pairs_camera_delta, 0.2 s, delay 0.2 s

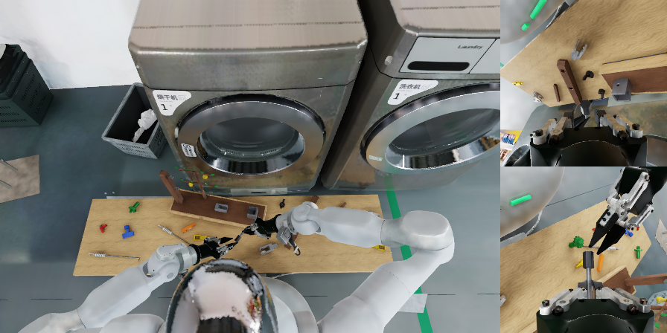R -22 259 1170, -70 29 65, -61 -71 -35, 7. L -67 290 1140, 71 -8 70, -67 -40 63, 30. Camera 1491, -2 -47 -88

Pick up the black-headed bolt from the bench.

R: position x=+0 y=+0 z=+0 grip=-7 | L: position x=+9 y=-3 z=+11 rotation rx=-1.5 ry=-3.9 rz=-0.8 grip=+1
